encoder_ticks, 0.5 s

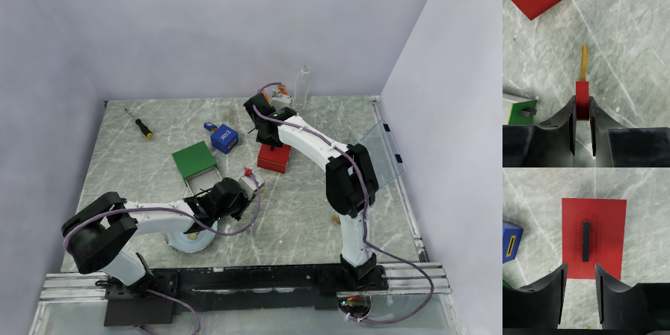R joints 34 116 98 -44 29 43, 431 -93 135, 62 -19 -76, -30 -95 -1, 33. L joints -56 89 37 14 -7 0, 236 -1 68, 55 -58 -59, -76 -65 -7, 14. Camera -175 -1 952, 52 -2 -85, -3 -100 0
2430,3371,3162,1549,2382,2543,33,1409,3057,2471,2204,1965,2046,14

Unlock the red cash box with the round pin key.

2430,3376,3163,1545,2382,2544,32,1412,3040,2459,2215,2009,2021,0
